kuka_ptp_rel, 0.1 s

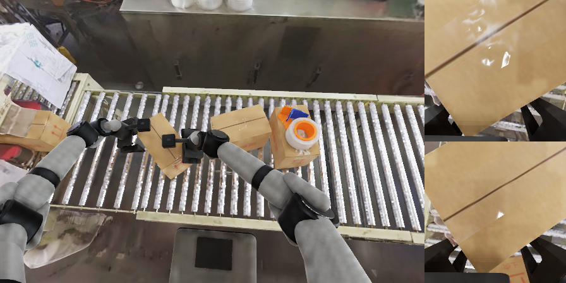R joints -38 6 -61 -67 -7 23 -50, 467 108 105, -2 48 -88, 99 14 6, 79. L joints -36 42 -41 -62 -3 1 -63, 503 281 101, 5 -39 -92, -99 -17 2, 81. Camera 200 -41 848, 39 6 -92, 6 -100 -4

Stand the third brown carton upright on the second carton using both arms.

R: PTP_REL {A1 -0.05, A2 -0.10, A3 -0.04, A4 0.05, A5 -0.10, A6 0.17, A7 -0.17}
R: GRIP(65.8)
L: PTP_REL {A1 -0.11, A2 0.10, A3 -0.12, A4 -0.06, A5 -0.03, A6 0.40, A7 0.05}
L: GRIP(65.3)
